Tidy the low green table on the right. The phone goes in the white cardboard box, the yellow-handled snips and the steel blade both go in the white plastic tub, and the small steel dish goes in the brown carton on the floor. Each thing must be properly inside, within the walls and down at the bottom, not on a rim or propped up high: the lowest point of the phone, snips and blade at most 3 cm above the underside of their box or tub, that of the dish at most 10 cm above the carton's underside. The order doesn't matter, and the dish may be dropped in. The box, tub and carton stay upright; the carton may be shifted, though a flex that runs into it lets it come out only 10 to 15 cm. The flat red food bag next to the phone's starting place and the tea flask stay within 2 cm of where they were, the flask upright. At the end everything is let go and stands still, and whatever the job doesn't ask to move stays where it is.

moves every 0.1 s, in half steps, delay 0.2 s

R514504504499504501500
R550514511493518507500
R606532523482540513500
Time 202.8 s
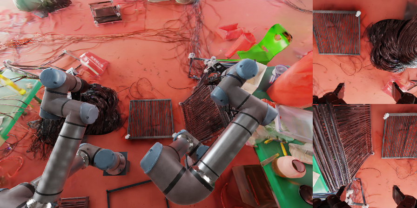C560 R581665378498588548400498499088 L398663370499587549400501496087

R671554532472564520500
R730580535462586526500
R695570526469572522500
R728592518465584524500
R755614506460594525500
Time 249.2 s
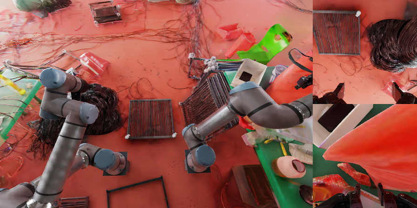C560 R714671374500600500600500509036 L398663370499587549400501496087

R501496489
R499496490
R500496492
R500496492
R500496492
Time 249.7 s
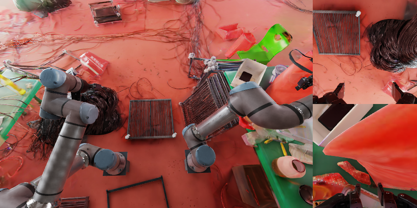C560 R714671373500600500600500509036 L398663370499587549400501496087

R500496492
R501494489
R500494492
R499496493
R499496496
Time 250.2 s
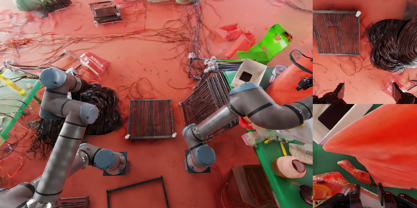C560 R715671372500600500600500509036 L398663370499587549400501496087

R500496497
R500496497
R500496497
R500496497
R499496499
R499496499
R500496500
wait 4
R500498497
R499498493499496499500
R498500486499492499500
R496500477499486499500
R495502467500480500500
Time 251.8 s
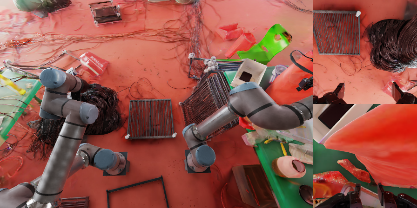C560 R715671371500600500600500510036 L398663370499587549400501496087

R493504456500472500500
R490506447500466500500
R488508438500460500500
R484510431499456501500
R480512424499452501500
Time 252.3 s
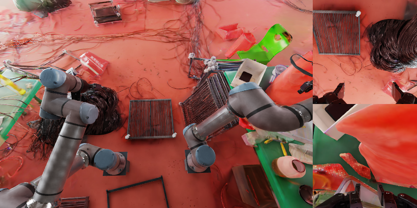C560 R714671365500600500598499521036 L398663370499587549400501496087

R475516418499448501500
R472518412500444500500
R467522409500440500500
R463524404500436500500
R457528404500432500500
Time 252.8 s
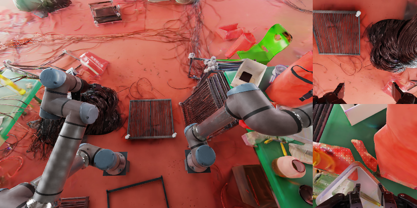C560 R711673354500600500589500546036 L398663370499587549400501496087

R452532401500430500500
R447536402499428499500
R442538402499428499500
R437542403500428500500
R434546406500428500500
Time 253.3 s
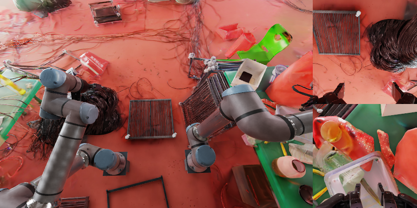C560 R704677340500600500568500574036 L398663370499587549400501496087

R431548408500428500500
R430552413500428500500
R427554418500428500500
R425556422500430500500
R425556428500432500500
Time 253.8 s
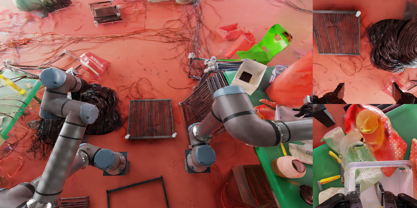C560 R695683325501600500535500594036 L398663370499587549400501496087

R426556432499434501500
R427556436499436501500
R430556442499440501500
R432554448500444500500
R435552454500448500500
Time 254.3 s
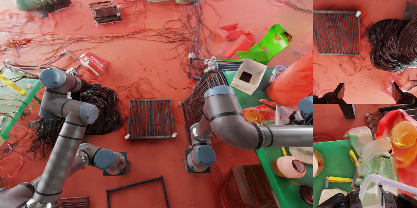C560 R684691315501600500501500600036 L398663370499587549400501496087

R440550460500452500500
R445546466500458500500
R452540470500464500500
R460534477501470501500
R467528481501476501500
